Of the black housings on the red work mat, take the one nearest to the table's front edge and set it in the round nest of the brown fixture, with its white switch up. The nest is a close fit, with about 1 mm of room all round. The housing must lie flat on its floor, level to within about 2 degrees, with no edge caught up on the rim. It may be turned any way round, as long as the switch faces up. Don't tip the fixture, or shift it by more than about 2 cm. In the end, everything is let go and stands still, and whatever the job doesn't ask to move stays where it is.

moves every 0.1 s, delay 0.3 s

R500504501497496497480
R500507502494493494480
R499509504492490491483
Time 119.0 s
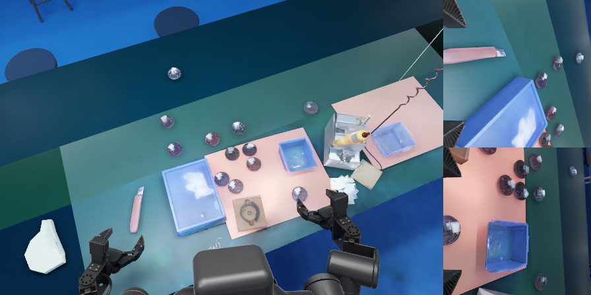C565 R580771339473558577595503531108e583757217 L421772307522558578597496476108e434734178

R498511504491487490492
R499512505490487489500
R500514506490487489500
R498514507491487490500
R499516506490487489500
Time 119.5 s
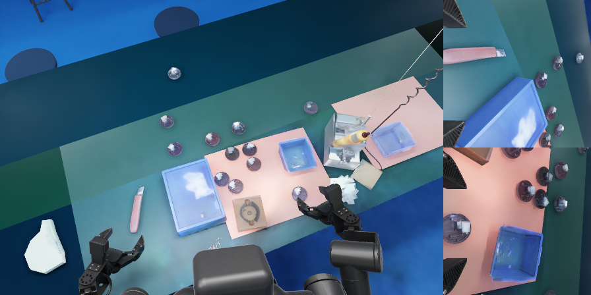C565 R580776340471571564589496546088e599752225 L421772307522558578597496476108e434734178

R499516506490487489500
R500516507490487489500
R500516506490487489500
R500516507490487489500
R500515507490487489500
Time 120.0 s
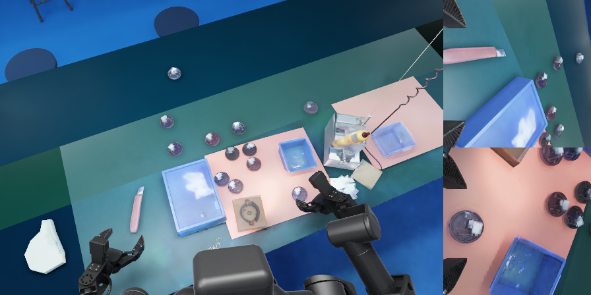C565 R580784342473586543575491566088e617740242 L421772307522558578597496476108e434734178

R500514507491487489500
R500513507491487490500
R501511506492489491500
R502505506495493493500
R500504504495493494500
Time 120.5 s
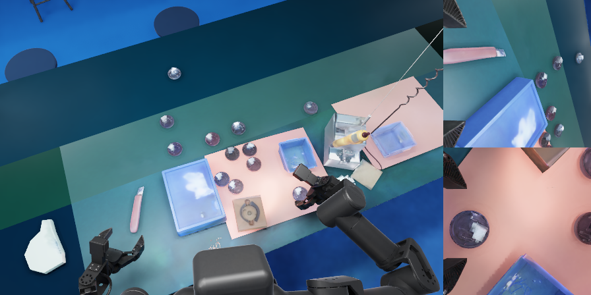C565 R579793344483596520556493583088e623726262 L421772307522558578597496476108e434734178

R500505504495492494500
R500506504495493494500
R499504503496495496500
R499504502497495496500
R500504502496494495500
